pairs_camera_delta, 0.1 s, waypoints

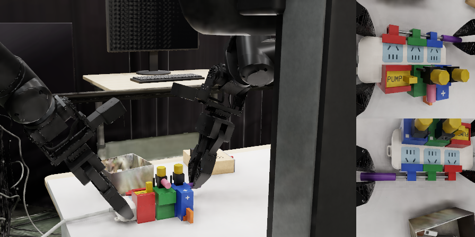R 39 150 1035, -33 94 7, -39 -21 90, 14. L -109 191 926, 54 74 40, 39 20 -90, 69. Camera 400, 0 -98 -21

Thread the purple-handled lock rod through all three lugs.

R: position x=-8 y=+1 z=-4 rotation rx=+0.0 ry=+0.6 rz=-0.9 grip=-14 | L: position x=+0 y=+0 z=+0 rotation rx=-0.3 ry=-0.1 rz=+0.6 grip=-41
